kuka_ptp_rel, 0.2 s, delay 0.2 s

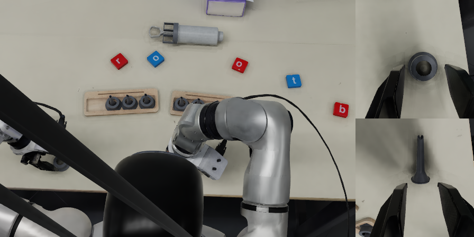R joints -122 -24 127 -7 -54 -33 4, 228 -9 34, 4 13 -99, -92 39 1, 34. L joints -72 89 -104 17 -35 -31 -59, 215 254 33, -9 -45 -89, -99 15 2, 43. Camera -77 -31 955, 40 3 -91, 7 -100 0

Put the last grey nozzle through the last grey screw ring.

R: PTP_REL {A1 1.23, A2 0.64, A3 0.32, A4 0.26, A5 -0.69, A6 1.06, A7 0.87}
R: GRIP(33.3)
L: PTP_REL {A1 0.90, A2 -1.14, A3 -0.19, A4 1.14, A5 0.20, A6 -0.52, A7 0.95}
